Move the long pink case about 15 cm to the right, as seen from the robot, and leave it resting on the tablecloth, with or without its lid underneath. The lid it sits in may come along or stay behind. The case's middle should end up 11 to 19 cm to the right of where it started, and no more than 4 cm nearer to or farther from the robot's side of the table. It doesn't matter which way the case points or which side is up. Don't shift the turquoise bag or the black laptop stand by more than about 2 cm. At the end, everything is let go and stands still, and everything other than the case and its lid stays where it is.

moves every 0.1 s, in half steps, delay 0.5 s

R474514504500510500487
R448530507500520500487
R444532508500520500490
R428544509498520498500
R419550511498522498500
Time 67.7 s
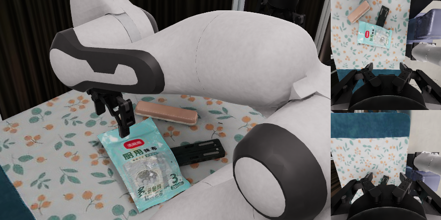C543 R574679505501600500560499420085e643593412 L473680427503600499563497422085e545594335

R409552514498524500500
R403556514498526500500
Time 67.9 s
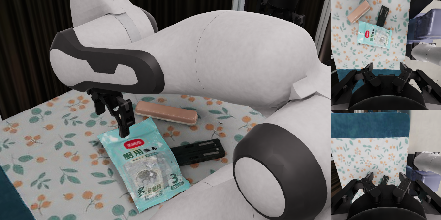C543 R573679506500600500559500419077e643593412 L473680427503600499563497422085e545594335

R401558515496526500500
R401558515496526500500
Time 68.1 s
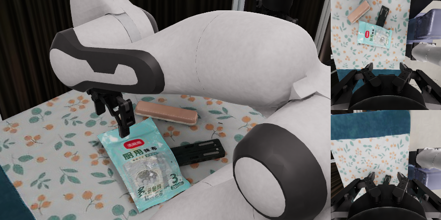C543 R569681506500600501555500416072e641591414 L473680427503600499563497422085e545594335

R399558517496526500500
R399558517498526500500
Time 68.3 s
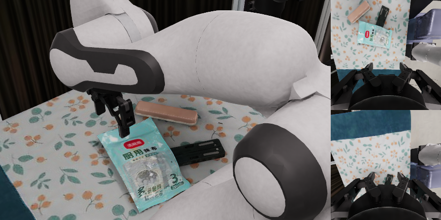C543 R564684506501600501550501414072e637590417 L473680427503600499563497422085e545594335

R399558515498526500500
R399558515496526500500
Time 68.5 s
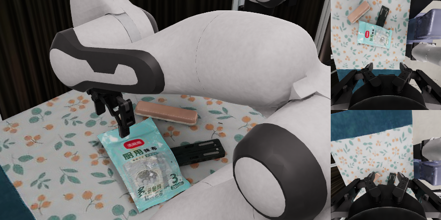C543 R557688507500600501544501410072e632588422 L473680427503600499563497422085e545594335

R399560515496526500500
R401560517498526500500
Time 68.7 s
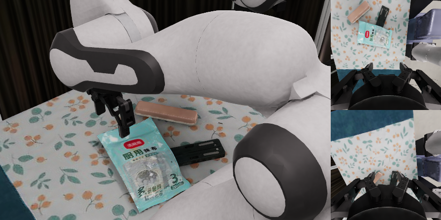C543 R552691508501600501540501408072e628587426 L473680427503600499563497422085e545594335

R401564519498526500500
R403566518500526498500
